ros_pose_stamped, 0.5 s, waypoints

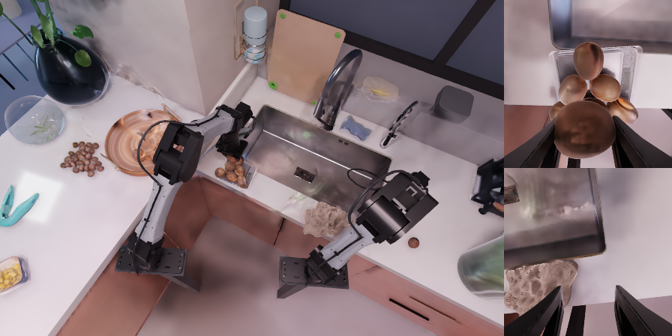R 228 -478 129, 15 -3 -99, -56 -83 -6, 48. L 405 40 125, 0 -2 -100, -35 -94 2, 46. Camera -141 -50 1094, 46 1 -89, 7 -100 2
right_pose: {position: {x: 0.2280, y: -0.4785, z: 0.1290}, orientation: {x: -0.953, y: 0.294, z: -0.074, w: 0.009}}
right_gripper: {position: 0.0480}
left_pose: {position: {x: 0.4051, y: 0.0401, z: 0.1250}, orientation: {x: 0.984, y: -0.176, z: 0.000, w: 0.008}}
left_gripper: {position: 0.0456}

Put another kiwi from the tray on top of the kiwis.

right_pose: {position: {x: 0.1530, y: -0.6384, z: 0.1012}, orientation: {x: -0.944, y: 0.324, z: -0.053, w: 0.022}}
right_gripper: {position: 0.0471}
left_pose: {position: {x: 0.4063, y: 0.0413, z: 0.1246}, orientation: {x: 0.984, y: -0.176, z: 0.002, w: 0.004}}
left_gripper: {position: 0.0438}
